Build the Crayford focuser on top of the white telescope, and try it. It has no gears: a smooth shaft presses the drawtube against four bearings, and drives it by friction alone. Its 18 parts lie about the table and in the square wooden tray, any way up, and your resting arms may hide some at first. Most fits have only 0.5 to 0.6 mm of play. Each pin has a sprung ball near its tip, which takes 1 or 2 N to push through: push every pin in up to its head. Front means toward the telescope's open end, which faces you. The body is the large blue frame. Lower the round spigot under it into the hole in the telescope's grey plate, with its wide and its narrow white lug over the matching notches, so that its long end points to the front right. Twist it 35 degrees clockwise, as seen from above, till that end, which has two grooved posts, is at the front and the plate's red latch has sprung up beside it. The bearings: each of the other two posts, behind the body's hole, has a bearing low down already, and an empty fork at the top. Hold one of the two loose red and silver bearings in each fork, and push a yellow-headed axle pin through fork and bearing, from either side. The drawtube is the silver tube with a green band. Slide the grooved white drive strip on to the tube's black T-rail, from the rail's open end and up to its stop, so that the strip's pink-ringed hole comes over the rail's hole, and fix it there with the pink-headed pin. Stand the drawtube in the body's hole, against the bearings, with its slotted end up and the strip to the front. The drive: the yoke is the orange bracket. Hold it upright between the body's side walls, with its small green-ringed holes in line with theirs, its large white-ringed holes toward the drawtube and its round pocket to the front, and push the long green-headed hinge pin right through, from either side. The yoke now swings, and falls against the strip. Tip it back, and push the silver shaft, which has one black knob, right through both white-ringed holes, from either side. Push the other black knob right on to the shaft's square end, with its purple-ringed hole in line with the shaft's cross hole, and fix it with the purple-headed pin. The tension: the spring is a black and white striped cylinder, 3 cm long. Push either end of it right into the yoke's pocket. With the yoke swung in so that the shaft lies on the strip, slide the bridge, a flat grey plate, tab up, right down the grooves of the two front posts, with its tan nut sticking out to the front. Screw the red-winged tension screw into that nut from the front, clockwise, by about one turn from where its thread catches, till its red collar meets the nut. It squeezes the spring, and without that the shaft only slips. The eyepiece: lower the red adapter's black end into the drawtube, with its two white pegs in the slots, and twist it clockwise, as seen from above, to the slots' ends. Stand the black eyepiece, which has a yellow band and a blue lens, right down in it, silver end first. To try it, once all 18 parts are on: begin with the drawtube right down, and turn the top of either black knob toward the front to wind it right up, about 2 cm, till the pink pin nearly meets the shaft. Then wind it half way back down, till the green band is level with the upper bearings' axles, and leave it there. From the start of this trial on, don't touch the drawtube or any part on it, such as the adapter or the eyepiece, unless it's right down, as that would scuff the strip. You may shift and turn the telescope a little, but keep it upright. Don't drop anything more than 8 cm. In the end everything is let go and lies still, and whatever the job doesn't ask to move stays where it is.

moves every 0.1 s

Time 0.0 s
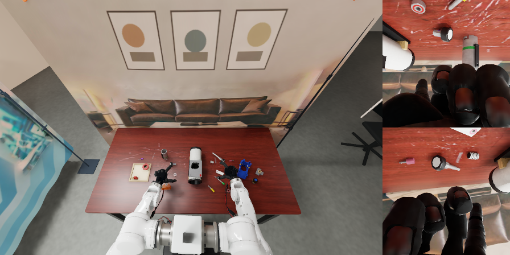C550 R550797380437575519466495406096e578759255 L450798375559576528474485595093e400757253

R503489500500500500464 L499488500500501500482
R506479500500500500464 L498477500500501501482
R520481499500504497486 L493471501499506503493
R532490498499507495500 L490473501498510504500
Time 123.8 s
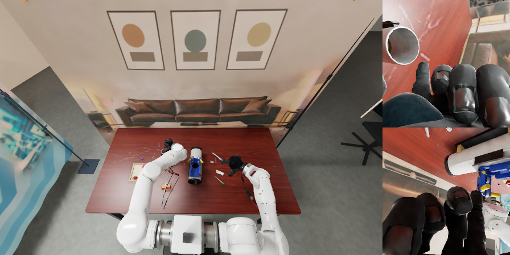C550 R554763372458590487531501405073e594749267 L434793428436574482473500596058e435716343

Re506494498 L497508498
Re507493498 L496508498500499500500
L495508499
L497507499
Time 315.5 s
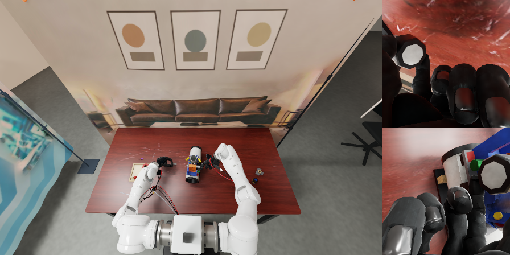C550 R511781384416502446501400495033e572741319 L450809404582556494484533593033e399756295

L507476497483500496500
L507476497483501496500
L507477498484501496500
L508477498484501496500
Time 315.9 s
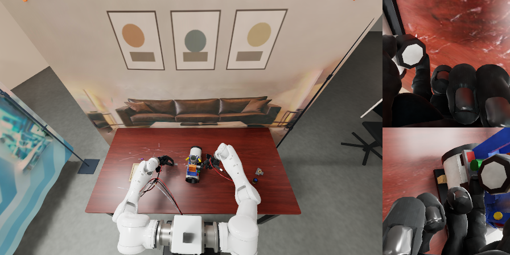C550 R511781384416502446501400495033e572741319 L453802400585549479487557581033e399754301

L509479497483500496500
L511479497482500496500
L512479497483501496500
L511480497483501495500
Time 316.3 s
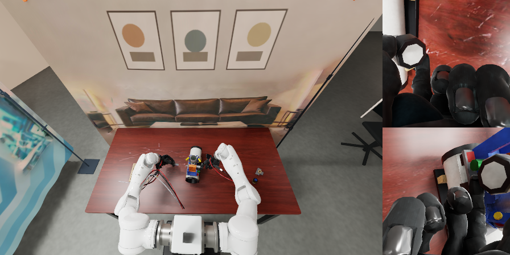C550 R511781384416502446501400495033e572741319 L456796397586538466491577563033e401750309

L511481496483501495500
L512481496482501496500
L513481496482501496500
L513481497483500495500
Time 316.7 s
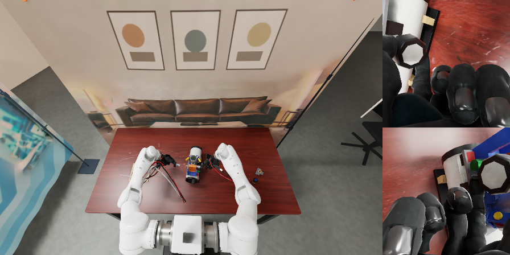C550 R511781384416502446501400495033e572741319 L460791393588523457495592539033e405745318

L513482496483500495500
L514482496482501496500
L515483496482501496500
L515484497483501496500
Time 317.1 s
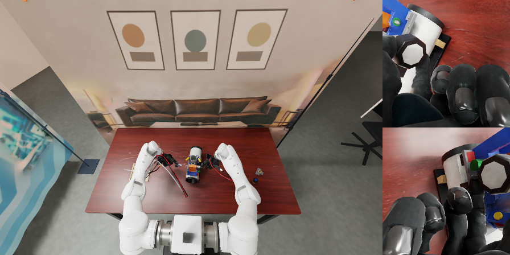C550 R511781384416502446501400495033e572741319 L464785390588506453500599514033e410740325

L513488498489500497500e506484516
L511491500494500498500e501487510
L505496499496501501500
L505496500496500500500
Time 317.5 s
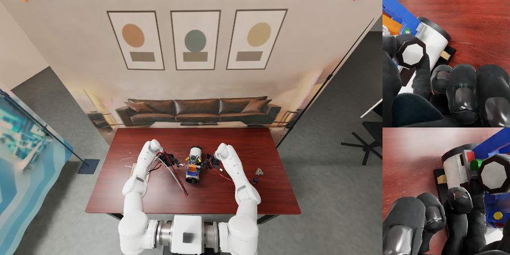C550 R511781384416502446501400495033e572741319 L467783389588500453502600503033e411736329

L507495500497500499500
L505496500
L503497500
L502498501
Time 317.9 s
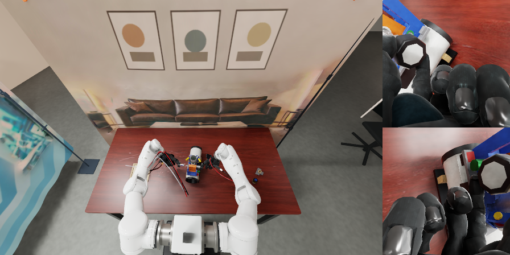C550 R511781384416502446501400495033e572741319 L468782389588499453502600501033e412735330

L502498500e498496502
L502498500
hold
L500498502
